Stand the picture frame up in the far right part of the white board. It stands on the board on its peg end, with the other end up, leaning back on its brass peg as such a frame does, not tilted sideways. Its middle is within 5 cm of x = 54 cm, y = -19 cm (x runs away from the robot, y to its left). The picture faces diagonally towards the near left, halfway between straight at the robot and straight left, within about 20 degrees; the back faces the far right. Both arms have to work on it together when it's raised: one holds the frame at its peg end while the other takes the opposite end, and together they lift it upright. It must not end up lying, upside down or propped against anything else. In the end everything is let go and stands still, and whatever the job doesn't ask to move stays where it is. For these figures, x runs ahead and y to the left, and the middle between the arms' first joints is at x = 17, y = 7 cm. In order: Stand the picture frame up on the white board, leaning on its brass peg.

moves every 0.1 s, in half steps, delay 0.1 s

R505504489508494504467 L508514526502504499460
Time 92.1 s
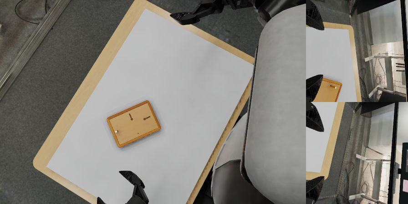C579 R509693365421557522525499597093e617647287 L460720229435555552564502577093e562635156

R509510479516488508467 L516528550502508496460
R517522479508492504472e546472507 L512522545502508496463e460516484
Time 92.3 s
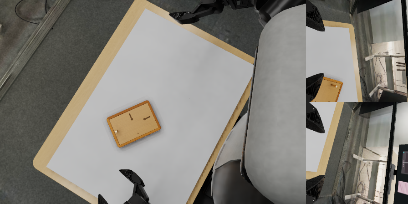C579 R509692363417552522521493598072e620645286 L462722233437556554566501575072e561636156

R518522480508492504488e551468520 L511522546503508498479e450516477
R516516474516486506500 L516532555500512497493
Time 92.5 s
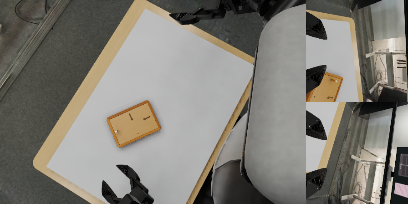C579 R510692362415549521519490598061e624643287 L462724237438556555567500574052e557638156

R521526468515486507500 L521536568504512495500
R515520480507492503500e533476523 L511520544503506498500e464516498
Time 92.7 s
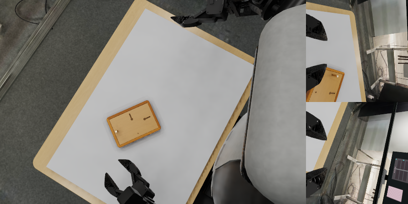C579 R512694359413545520514484598061e627640288 L465728243442557558570498571051e553640156

R515520482508492501500e534474535 L511520544503506498500e458516495
R512514475515486507500 L516526550500510497500
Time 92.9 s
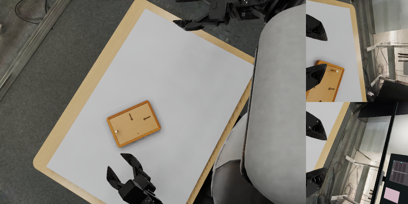C579 R512694358412543519512481597061e630638290 L466730247443557560571497570051e550642156

R516522474512488506500 L516526555502510496500
R515520482510490503500e514488520 L511522544503508498500
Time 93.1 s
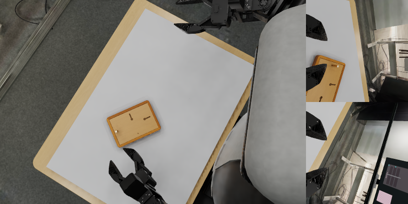C579 R514696355410539517508477597061e631637291 L467733252446557562573496568051e547644158

R508510490506494501500e514486524 L506512525e473510500
R508510490503496500500 L505510521e471508496
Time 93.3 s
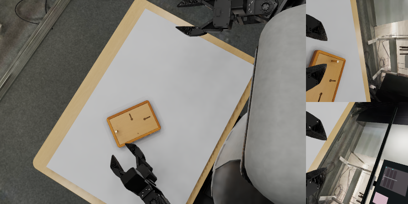C579 R515697355409538516506474596061e632636293 L468735255447557563574494567051e545645158

R506506488504496502500 L506510523500506500500
R508510490506496501500 L507510524500506497500
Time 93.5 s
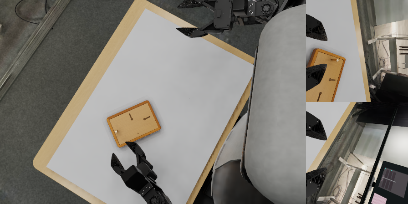C579 R515697353408537515505473596061e633635294 L469736257448557564575495566051e542646159

R506508491504496502500e506494515 L503508518
R505506494504496502500e505494518 L504508517
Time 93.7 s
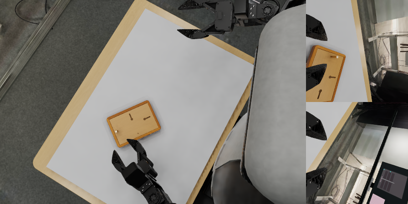C579 R515698353408536515504471596061e633635295 L469737258449557564576494565051e541647159

R505506494 L506508515502502499500e481506501
R504506492503498500500 L503506515e476504497
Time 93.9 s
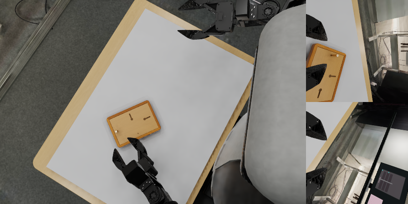C579 R516698352407535514503470595061e633635296 L470737260450557565576493565051e540647160

R504506492504496502500 L502506513500504500500
R504506495 L504504512
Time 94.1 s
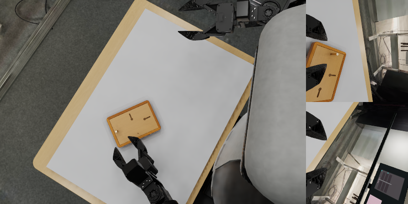C579 R516698351407534513502469595061e633635296 L470738261451557565577493564051e538648160

R502504499 L502502506
hold
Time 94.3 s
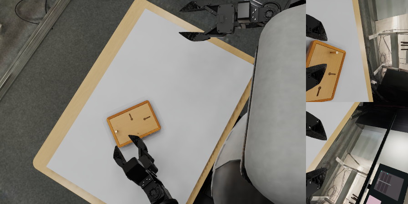C579 R516699351407534513502469595061e633635296 L470738261451558565577493564051e538648160

hold
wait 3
L487512516500502500485
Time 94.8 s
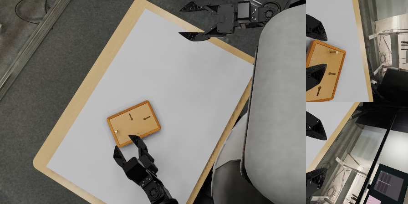C579 R516699351407534513502469595061e633635296 L470738262451557565577493564051e538648161

L475522530500502500485
L476514524501500502488
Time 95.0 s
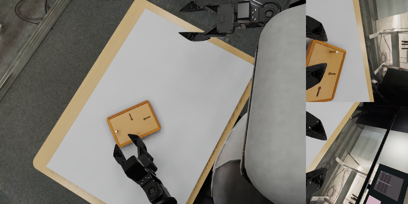C579 R516699351407534513502469595061e633635296 L468741264452558566577493563041e536650163

L483514521501500502495
L485518520e471512518
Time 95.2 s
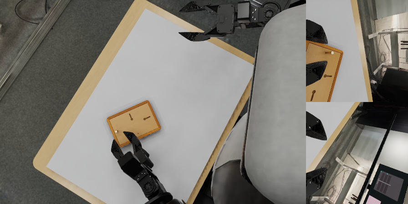C579 R516699351407534513502469595061e633635296 L467742266451557566577493563037e534651166

L483516521e467510516
L484512516
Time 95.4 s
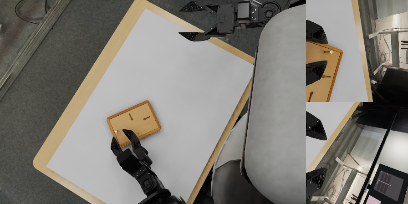C579 R516699351407534513502469595061e633635296 L465744269451557566577493563036e532652167

L490512510
L491508511
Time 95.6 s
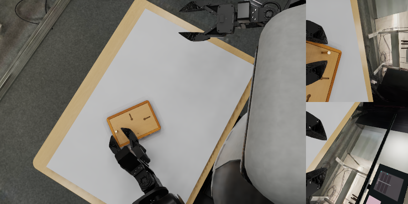C579 R516699351407534513502469595061e633635296 L464745270451557566577493563036e530653169

L494508512
L492506510e477504506
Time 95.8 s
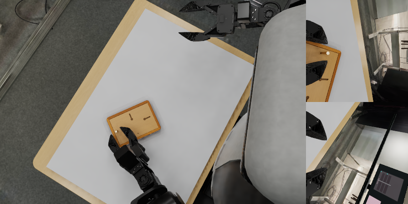C579 R516699351407534513502469595061e633635296 L463746271451557566577493563036e529653170

L492508510e473502504
L492506506
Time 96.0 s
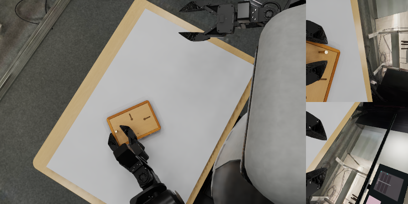C579 R516699351407534513502469595061e633635296 L462747272451557566577493563036e527654171

L495504503500500500464
L497502500500500500464
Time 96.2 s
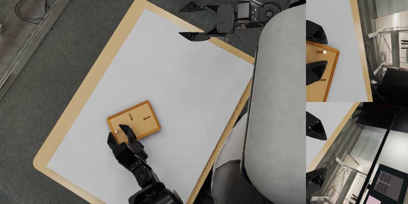C579 R516699351407534513502469595061e633635296 L462747272451557566578493563027e526654171

L499500498500500500474
L500498500500500500493
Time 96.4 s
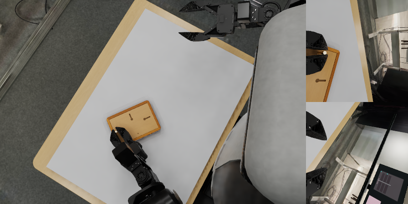C579 R516699351407534513502469595061e633635296 L462747272452557566578493563006e526654171

L500498500500500500495
L499498498500500500495
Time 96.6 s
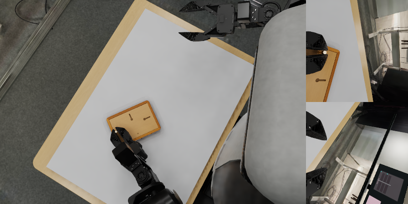C579 R516699351407534513502469595061e633635296 L462747272452557566578493563006e526654171

L499500498500500500495
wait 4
R512510479509494506500 L500492500500502500495
R523520457517486510500 L500484500500504500495
R535538446519484509500 L501472502500508500495
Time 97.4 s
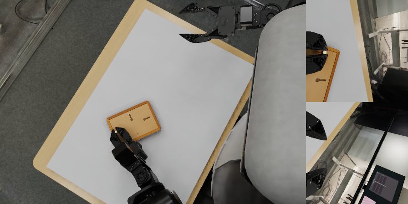C579 R518700347405529510498462592061e633635296 L462746272453557567578493562006e525653170

R535536446520484511500 L502462503500510500495
R525530463513490508500 L501468504501508502495
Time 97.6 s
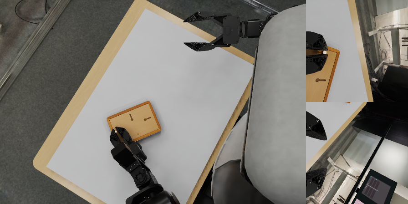C579 R522703340403524505493454589061e631637296 L463743272455558568580493559006e525653167

R522528462516488508500 L502466506501510502495
R524526451524482513500 L508464504500512500495
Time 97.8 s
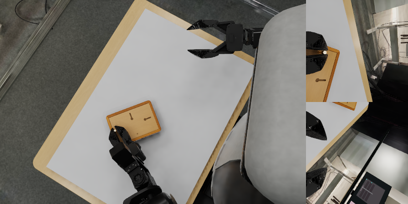C579 R524704336402520502491449585061e628639298 L463740273457557570582493556006e523652165

R520526469513490505500 L503470505500508500495
R516522474513490508500 L509470509500508500495
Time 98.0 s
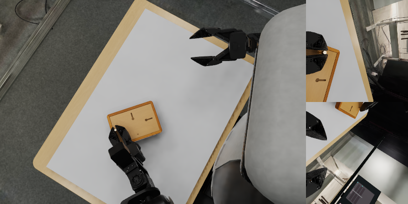C579 R526708332402518498488444582061e626641299 L463736273459557571584493554006e523651163

R521520456523484516500 L512464511500512500495
R522530455525482514500e462516544 L516456516501516502495
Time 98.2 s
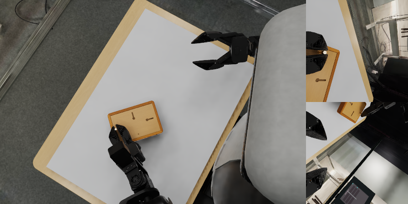C579 R529710325401513491485436576061e622643302 L465733274462558573586493550006e521650161

R517522461526482516500e476506549 L517456517501516502495
R515518455528476515500 L521460519500514500495
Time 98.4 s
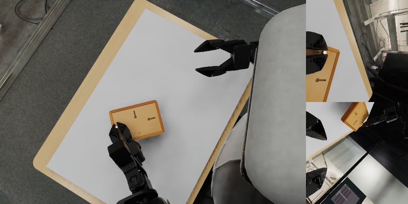C579 R531712322401508487485428568061e619644306 L466729276466557575589493546006e520649159

R513520449528476515500 L523462523500514500495
R507516454528478515500 L524464527501516502495
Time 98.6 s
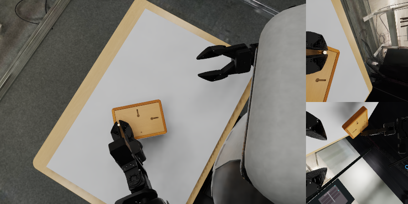C579 R533715317402505480484421559061e618644309 L469726277470558576591493541006e518648158

R504514451526476516500 L524466527501514502495
R502512454526476516500 L527468528501514502495
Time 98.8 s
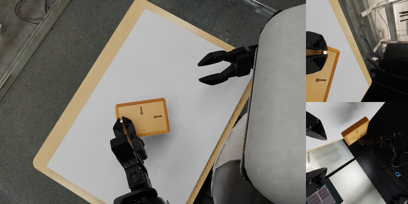C579 R534716312404502472484415550061e616644312 L472723280474558577593493537006e517648157

R502512457526476516500 L531470530500514500495
R498510460526478516500 L531474530500514500495
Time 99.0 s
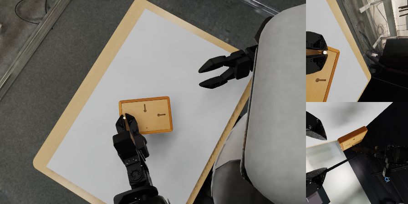C579 R534718308407500464485410540061e615645313 L475720282478558578594493532006e516648157

R495508462526478516500 L529474531503512500495
R493504466525478514500 L528480529501512502495
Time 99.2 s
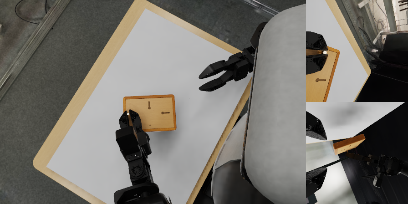C579 R534719304410499457487405530061e614645314 L478718285481557580596493528006e515648158

R492502474521482512500 L524486524500510500495
R492500481515486511500 L519486523501508502495
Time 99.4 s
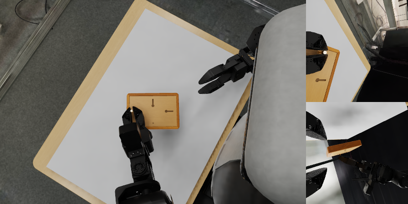C579 R533719301413499450489403521061e613645314 L481717287484558580597493524006e514648159

R495500489507492507500e496496515 L510490515
R493500490510492508500e497496517 L511492512
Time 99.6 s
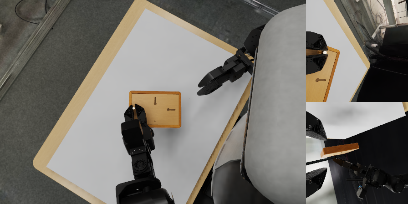C579 R533719300415498448492402518061e612645316 L482716289485557580597493523006e514649159

R495504486515488507500 L511492512500504500495
R491500484516488508500 L510492515
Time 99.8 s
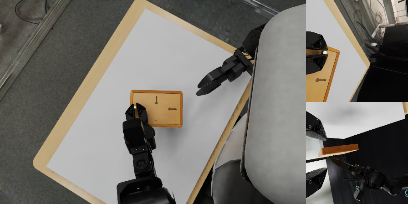C579 R533720298417499444493401512061e612645317 L483716289486558580597493522006e513649160

R490498490511490509500 L506492513
R492498489510490508500 L504494509
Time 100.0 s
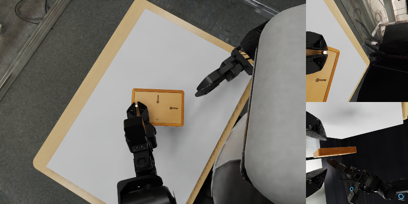C579 R532720297419499441496400507061e612645317 L484715290487558581598493521006e513649160

R490500490513490508500 L502496506
R490498492513490508500 L498496504
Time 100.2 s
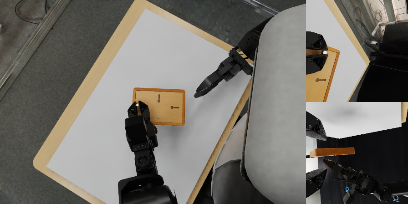C579 R531720296422500438498400503061e611645318 L484715291487558581598493521006e513649160

R492498496506494505500 L498496504
R496498498 L498496504
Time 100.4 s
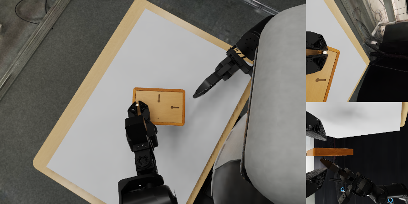C579 R530720296423500436500400500061e611645318 L484715291487558581598493521006e513649160

L498496504
hold
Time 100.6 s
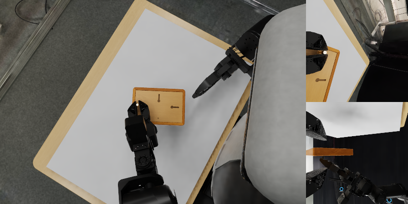C579 R530720296423500436500400500061e611645318 L484715291486557581598493521006e513649160

hold
hold
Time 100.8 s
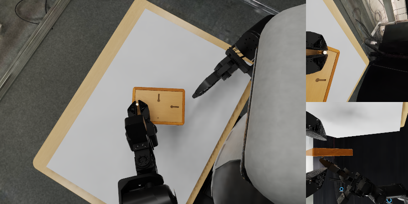C579 R530720296423500436500400500061e611645318 L484715291486557581598493521006e513649161

hold
R477502482500500500485
R458506468501500502485
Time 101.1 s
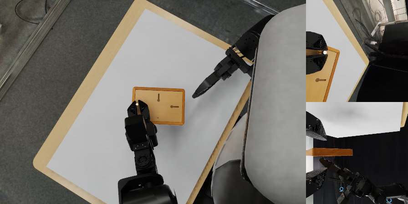C579 R529721295423501436499400499058e610646317 L484715291486557581598493521006e513649161

R463500475500500503488
R470500482500500503495
